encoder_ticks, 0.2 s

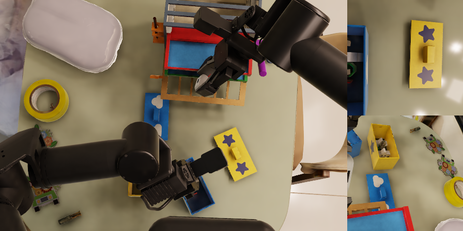R joints -79 -24 89 -75 -50 49 63, 457 -8 246, -34 54 -77, 90 -4 -43, 53. L joints -44 34 -79 -119 96 68 53, 245 8 114, 16 -28 -95, -88 -48 -1, 28. Camera 163 45 1168, 22 1 -97, 5 -100 0
1150,1771,3059,1200,1476,2603,2769,53,1548,2433,1153,690,3144,2817,2654,28

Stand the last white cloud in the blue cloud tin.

1211,1739,2983,1182,1418,2654,2728,12,1548,2433,1153,690,3144,2817,2654,28
